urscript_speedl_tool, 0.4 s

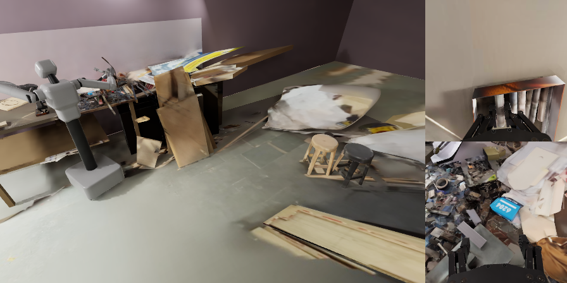R -1462 953 2660, -82 57 10, 14 1 99, 72. L -1821 1087 2105, 0 100 -1, -84 -1 -54, 12. Camera 1097, 0 57 82, 100 0 0

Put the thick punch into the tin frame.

speedl(in_tool([0.000, 0.000, 0.000, 0.00, 0.00, 0.00]), a=5) # right
rq_move(0) # right
speedl(in_tool([0.000, 0.000, 0.000, 0.00, -0.01, 0.00]), a=5) # left
rq_move(160) # left
